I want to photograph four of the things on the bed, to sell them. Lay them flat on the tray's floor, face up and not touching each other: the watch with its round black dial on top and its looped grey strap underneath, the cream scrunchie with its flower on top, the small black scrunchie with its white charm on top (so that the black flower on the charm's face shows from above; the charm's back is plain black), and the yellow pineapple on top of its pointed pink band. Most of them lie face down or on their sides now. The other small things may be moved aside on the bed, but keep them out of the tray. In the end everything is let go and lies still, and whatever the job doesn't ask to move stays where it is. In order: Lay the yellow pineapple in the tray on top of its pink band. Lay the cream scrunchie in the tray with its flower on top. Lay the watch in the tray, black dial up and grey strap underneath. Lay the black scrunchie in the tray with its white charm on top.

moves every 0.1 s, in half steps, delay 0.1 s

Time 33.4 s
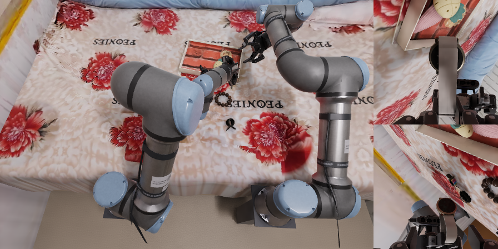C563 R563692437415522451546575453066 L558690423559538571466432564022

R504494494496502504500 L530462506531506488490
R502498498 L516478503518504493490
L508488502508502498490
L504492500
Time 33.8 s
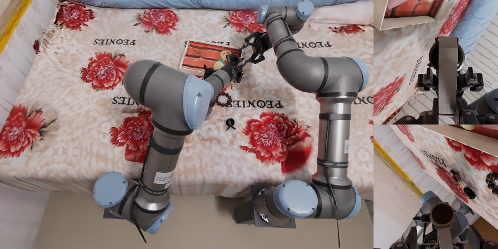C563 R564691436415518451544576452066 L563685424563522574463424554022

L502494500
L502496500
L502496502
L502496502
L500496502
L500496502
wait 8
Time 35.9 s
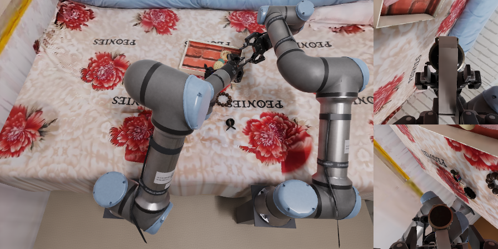C563 R564691436414518452544576451066 L564684424563521574463424553022

R438512465494506502500
R430514460496506500500
R426514458
R440510465
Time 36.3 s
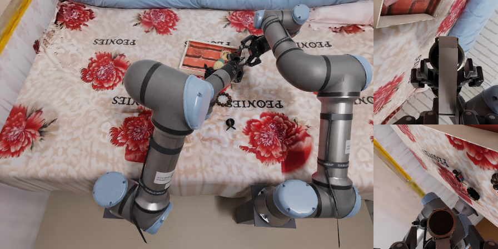C563 R558692433413517453542575449066 L564684424563521574463424553022

R452508472
R469504482
R481502489
R490500495498500500460
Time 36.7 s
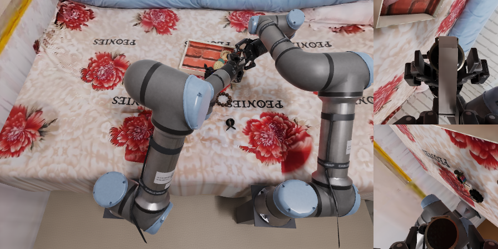C563 R552693429413517454542575448066 L564684424563521574463424553022

R496500498498500500460
R498500500498500500460
hold
R500500500500500500463
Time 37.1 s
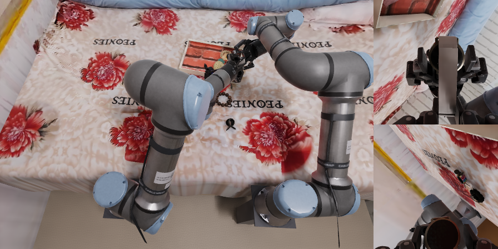C563 R551693429413517454542574448048 L564684424563521574463424553022

R500500500500500500478
R500500500500500500481
R500500500500500500481
R500500500500500500481 L500502498500500500525
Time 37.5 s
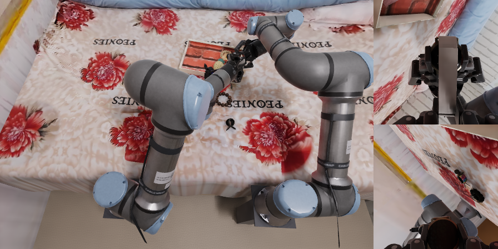C563 R551693429413517454542574448038 L564684424563521574463424553022

L500502498500500500525
R502502504 L491498488500500500525
R506502508 L485496479500500500525
R511506517 L462492456498502502517
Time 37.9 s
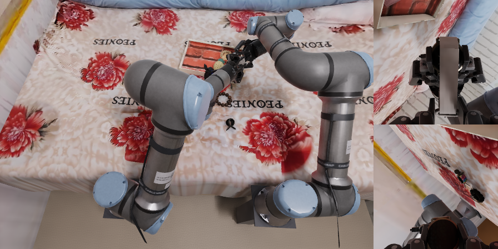C563 R551693429413517454542574448037 L563685424563522574463424553038

R517510527504500500490 L440484435496504506500
R508518542516496493490 L413498416487516519500
R499522554529494488490 L395514401478524531500
R476532573549490479490 L384532398466534544539
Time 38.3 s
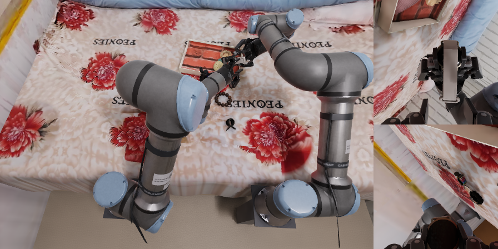C563 R552694432413518454543575450037 L557684417564526572467424556047

R457538586565486473490 L380546398461540550539
R439542601580484466490 L383552402459542554539
R430542610590482461490 L387554406459544552539
R422546620600480457490 L391554410459544552524
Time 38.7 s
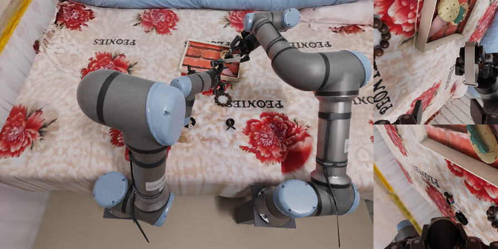C563 R547699441419538456553580472037 L543689406566549557492430571070

R417546629606480454490 L393552412459542550509
R413546635610480452490 L391552412457544552500
R409546641612480452490 L389552410457544554500
R409546643614480452490 L379554404453548559500
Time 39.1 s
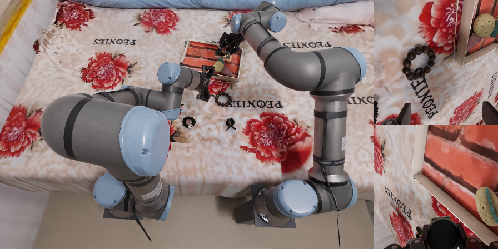C563 R538705455433568472568572511037 L530697396560572534520445581087

R407544643614480452490 L368558399451550563500
R407542643614478452490 L358562391447554567500
R407540643614478452490 L352564388446558571500
R413542637610480454490 L371554403451550561500
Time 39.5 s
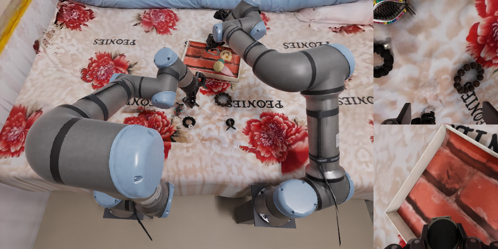C563 R527712472450587504578543546037 L514705384543590507548471583087

R417546629604480456490 L391542418459542552500
R435560600582484466490 L427526444472530536500
R450568575563488473490 L454514466483518521500
R470564546539494482490 L475506483491510511500
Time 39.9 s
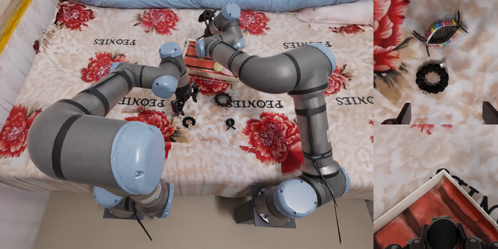C563 R517717488464585538577505563037 L501711374521597484566498575087

R483558527523496489490 L490500493496506504500
R493542514512498493490 L496498498
R496528506506500498490
R500518502
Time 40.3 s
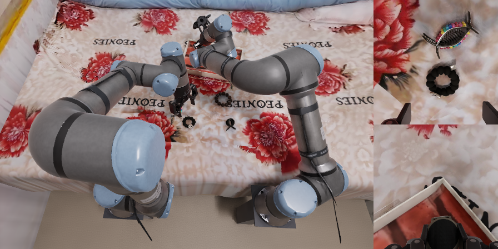C563 R514724492468582548576492565037 L499712372517597481568503573087

R500512502
R502508500
R502506500
R502506500
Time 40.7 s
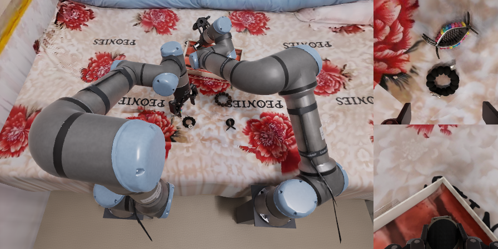C563 R513725492468581548576491565037 L499711372517597481568503573087

R502504500
R502504500
R502504500
R500504500
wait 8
R502502502 L502512496506500506500
R502506502 L506524494513500511500
R502514502 L511550485525500525500
R502522500 L515574481534502534500
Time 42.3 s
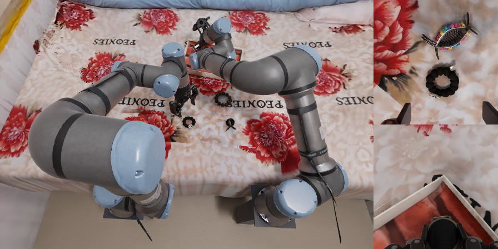C563 R513726492468581548576491565037 L499713372515597483568502573087

R502522500 L515592481534502532500
R502522500 L513602483530502528500
R502518500 L509598487521500519500
R502512500 L504590492513500511500
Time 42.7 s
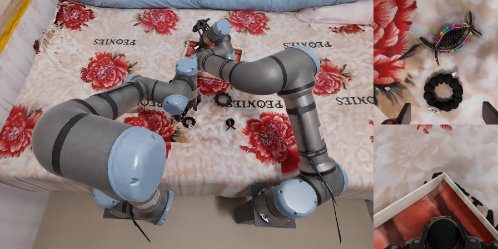C563 R513728493468581549576491565037 L501722370502600496569501573087

R502506500500502500526 L502570494506500508500
R502504498500502500526 L500552496
R502502498500502500526 L500534498
R502502498500500500526 L500520498
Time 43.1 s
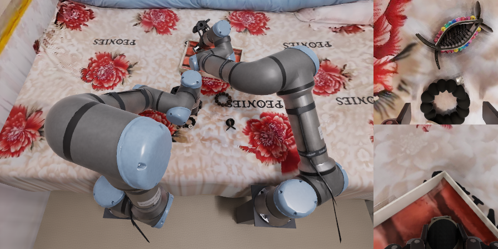C563 R514729493468581549576491564038 L501731369498600500569501573087

R504492494500500500523 L500510500500500500460
R507480488500500500506 L500506500500500500460
R517458475 L500504500500500500460
R524436465 L500502498
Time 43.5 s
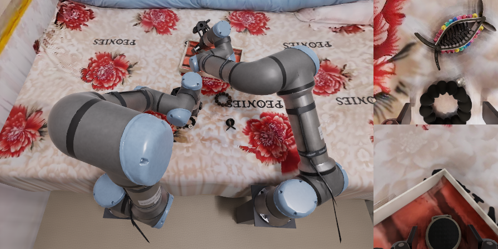C563 R514729492468581549576491564063 L501733369498600500569501573079

R526436463 L498502498500500500462
R526440465 L498502498500500500476
R519456475 L500502498500500500486
R513472483 L500502500500500500486
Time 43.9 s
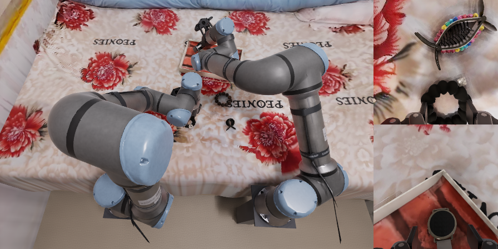C563 R516722488468581549576491564063 L501733369498600500569501573048

R508482492 L500500500500500500486
R506490496
R504494498
R504496500
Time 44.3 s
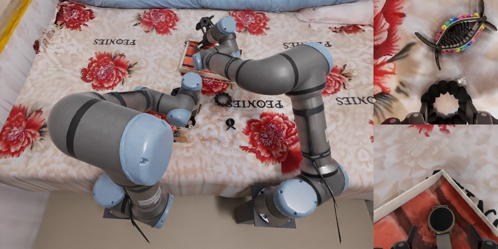C563 R517720486468581549576491564063 L501733369498600501569501573048

R504496500
R502496500
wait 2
R518488497 L500492500
R534478496 L500482500
R574454492 L500456504
R608434488 L501434510
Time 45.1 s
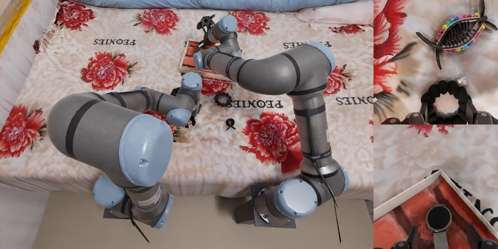C563 R519718486468581549576491564063 L501732369498600500569501573048

R639414483 L504426544500504500490
R663400481 L508424576500508500490
R671394479 L515436625502514500490
R675392479 L521448665502518500490
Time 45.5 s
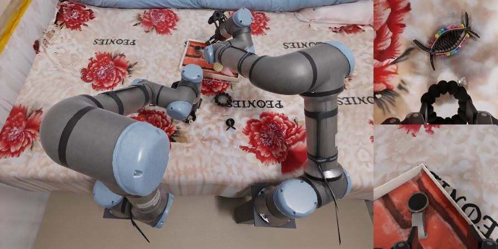C563 R534709485468581549576491564063 L502724373498600500570501572048

R647408480 L524464695502522500490
R621426484 L525474713502524502490
R581450488 L526484723502524502490
R550470493 L526492727502524502490
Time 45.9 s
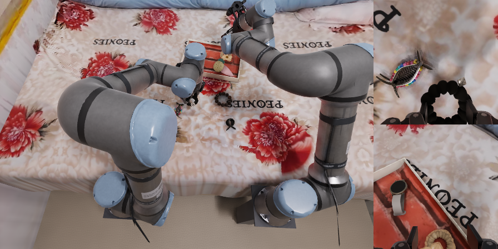C563 R553697482468581549576491564063 L505719395498600501575501566048

R526484497 L526498729502524502490
R512494499 L526504729502524502490
R506498500 L526510729502524502490
L526514729502524502490
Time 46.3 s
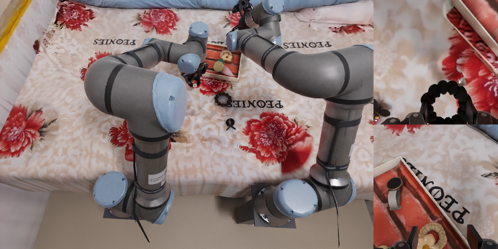C563 R557695482468581549576491564063 L508718422497600503582501558048

L524524717502524502490
L523532707502522500490
L517550665502518500490
L513564628500514500490
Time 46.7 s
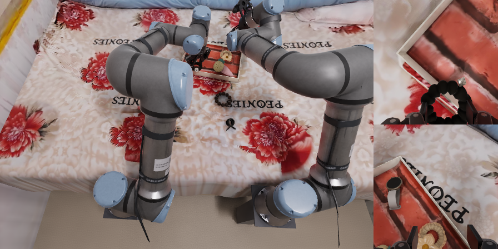C563 R557695482468581549576491564063 L511720449497600504587500550048

L508564582500510500490
L505560548
L503544526
L501528514
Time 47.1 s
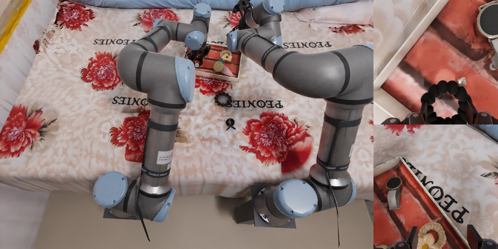C563 R557694482468581549576491564063 L512727460497600504589501546048

L500516508
L500510504
L500506502
L500504502
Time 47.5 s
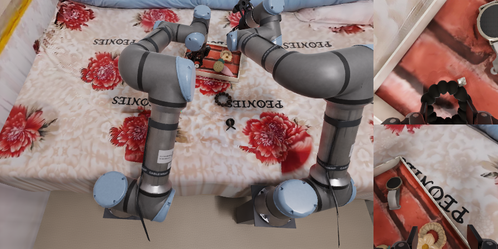C563 R557694482468581549576491564063 L512729461497600504589501545048

L500504502
L500504502
L500504502
L500504502
L500504502
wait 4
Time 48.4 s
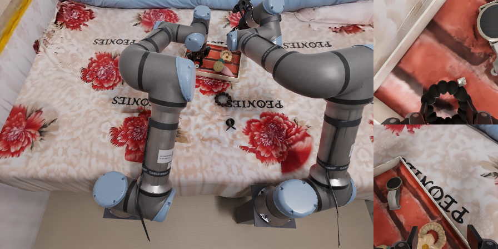C563 R557694482468581549576491564063 L512729462497600504589500545048

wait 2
L500502498
L500506498
L500514498
L500522496
L500526496
L502524496
L502518496
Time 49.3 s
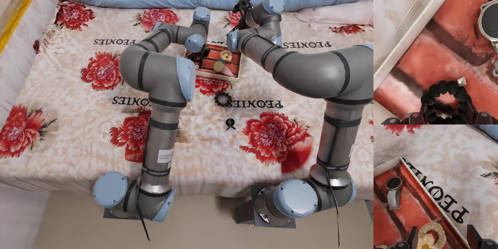C563 R557694482468581549576491564063 L512731462498600504589500545048

L502512498
L500508498498500498530
L500506498498500498530
L500504498498500498530
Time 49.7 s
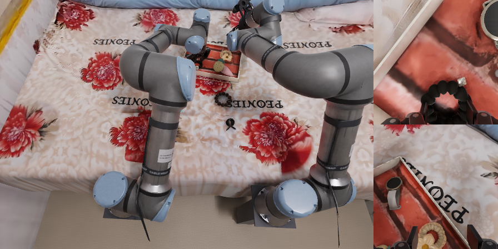C563 R557694482468581549576491564063 L513733462498600504589500545048

L500502498498500500530
L500490498500500500519
L500478498500500500505
L502450496
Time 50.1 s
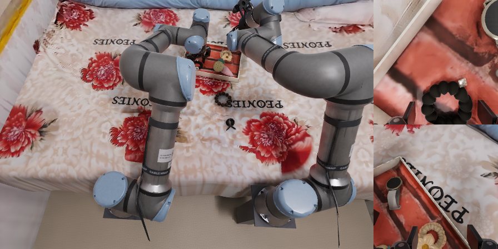C563 R557694482468581549576491564063 L513733462498600504589500545077

L502422496
L496390498
L490368499
L468354500
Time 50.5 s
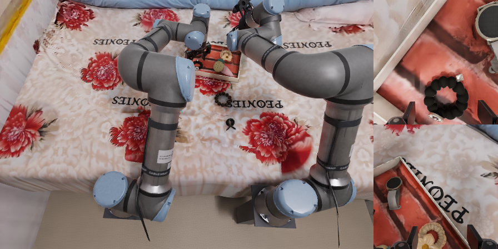C563 R557694482468581549576491564063 L512726461498600504589500545078

L446344503
L440364505
L440386505
L456420504
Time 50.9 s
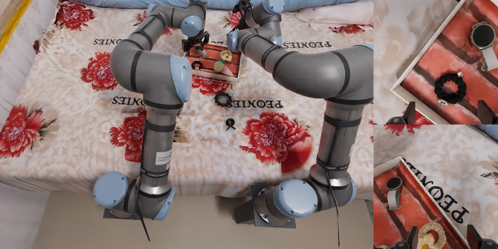C563 R557694482468581549576491564063 L507709462498600504589500545078

L470450502
L484470501
L492482498
L496488498
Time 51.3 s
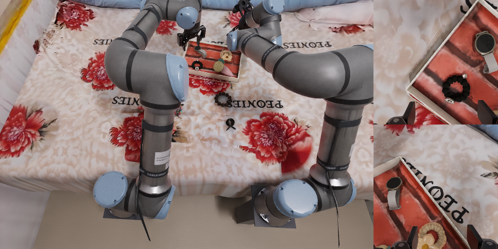C563 R557694482468581549576491564063 L503702462498600504589500545078

L498492498
L500492498
L500494498
L500494498
L500494498
L500494498
L500496500
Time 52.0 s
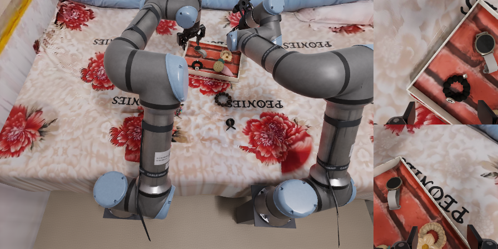C563 R557694482468581549576491564063 L503701462498600504589500545078

hold
hold
hold
hold
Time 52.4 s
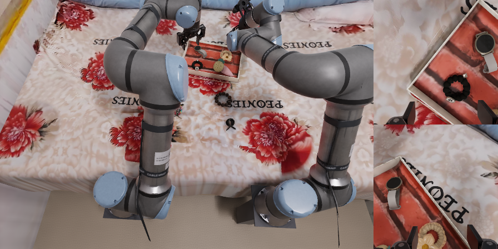C563 R557694482468581549576491564063 L503701462498600504589500545078

hold
hold
hold
hold
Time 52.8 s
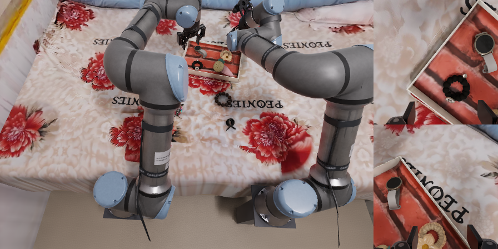C563 R557694482468581549576491564063 L503701462498600504589500545078

hold
hold
hold
hold
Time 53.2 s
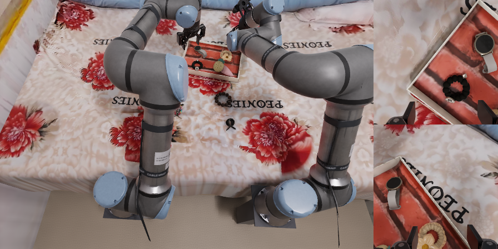C563 R557694482468581549576491564063 L503701462498600504589500545078

done
